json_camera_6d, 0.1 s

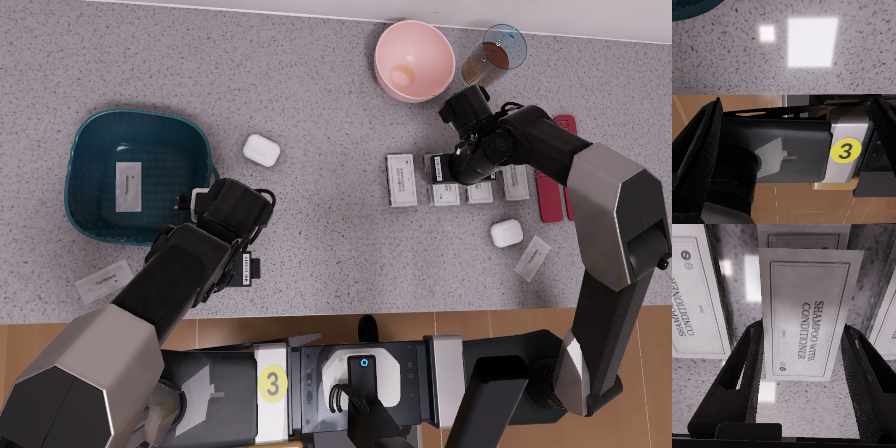R 196 -80 884, -17 15 97, 98 -6 18, 46. L -175 68 712, -18 13 97, 98 -1 18, 93. Camera 857, 18 -14 -97
{"right": {"position": [0.196, -0.080, 0.884], "rotation": [-0.087, -0.987, 0.138, 0.982, -0.061, 0.181], "gripper": 0.046}, "left": {"position": [-0.175, 0.068, 0.712], "rotation": [-0.034, -0.991, 0.130, 0.983, -0.009, 0.184], "gripper": 0.093}}

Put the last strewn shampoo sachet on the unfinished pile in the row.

{"right": {"position": [0.194, -0.084, 0.890], "rotation": [-0.103, -0.987, 0.126, 0.979, -0.078, 0.189], "gripper": 0.035}, "left": {"position": [-0.175, 0.068, 0.712], "rotation": [-0.034, -0.991, 0.129, 0.983, -0.010, 0.183], "gripper": 0.094}}
